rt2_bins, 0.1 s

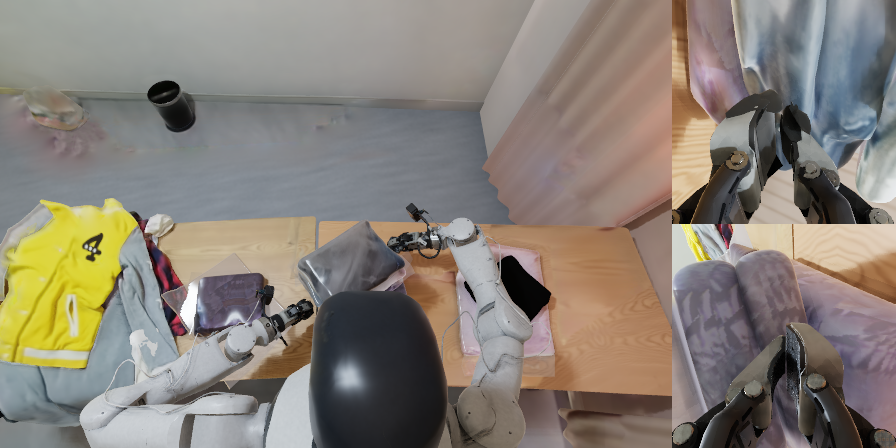R 518 -146 133, 8 89 -44, -4 -44 -90, 0. L 310 126 135, 53 -73 -43, 25 -35 90, 0. Camera 77 26 1247, 42 1 -91, -1 -100 -1

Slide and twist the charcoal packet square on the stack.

0 127 129 126 129 127 126 255 129 128 126 128 128 128 255
